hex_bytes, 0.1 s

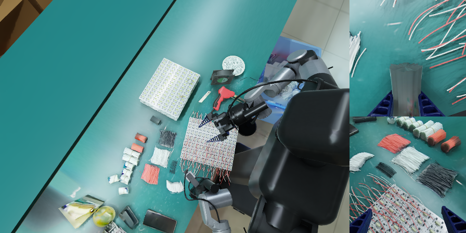R 146 969 188, -77 50 -39, -45 0 89, 80. L 118 1118 -54, -17 96 20, 74 -1 67, 28. Camera 1143, 0 96 28, 100 0 0

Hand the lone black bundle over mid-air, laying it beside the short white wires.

8008008008008008003A17FF80080C800800800FFF
